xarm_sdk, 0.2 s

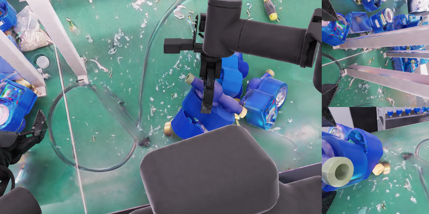R 303 -126 84, -66 23 -72, 68 -23 -70, 108. L 368 329 248, 77 -21 -60, -26 -97 1, 108. Camera 68 56 1176, 23 -6 -97, -24 -97 0
right.set_servo_cartesian([302.8, -126.2, 84.5, -135.9, 0.0, 71.1])
right.set_gripper_position(850)
left.set_servo_cartesian([368.1, 329.2, 248.1, 179.4, -53.3, -14.5])
left.set_gripper_position(850)

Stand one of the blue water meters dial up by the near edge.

right.set_servo_cartesian([299.2, -127.0, 82.7, -135.8, 0.1, 70.6])
right.set_gripper_position(661)
